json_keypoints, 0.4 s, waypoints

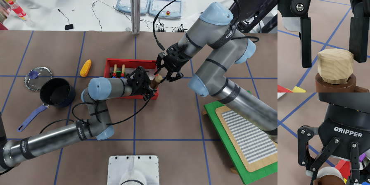R 473 -126 250, -17 41 -90, 79 60 12, 43. L 458 -98 175, 31 -69 -65, -91 -41 -1, 54. Camera 188 -20 788, 36 -1 -93, 0 -100 1
{"right": {"points": [493.5, -174.8, 357.6, 447.7, -144.5, 246.3, 497.8, -106.6, 254.0]}, "left": {"points": [419.8, -14.6, 253.1, 423.7, -112.9, 175.0, 491.5, -82.4, 175.4]}}

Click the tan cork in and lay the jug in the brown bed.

{"right": {"points": [491.5, -172.0, 350.5, 445.5, -143.5, 238.8, 495.6, -105.0, 246.0]}, "left": {"points": [419.3, -14.5, 252.6, 441.9, -104.7, 174.7, 473.5, -90.2, 174.9]}}
